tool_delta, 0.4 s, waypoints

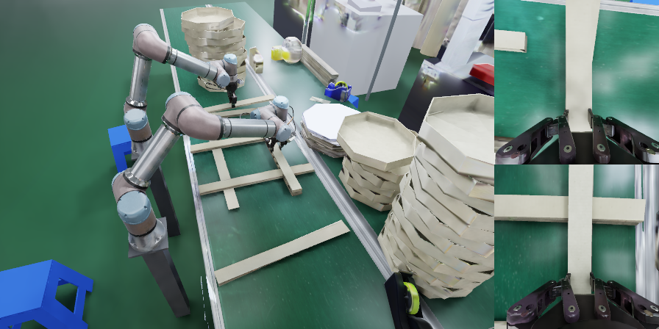R 154 1000 1156, 0 100 2, 96 0 27, 41. L -105 969 1579, 0 100 -1, -35 0 94, 41. Camera 1047, 0 69 72, 100 1 0

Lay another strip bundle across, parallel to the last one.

R501500501500500500526 L500499498500500500460
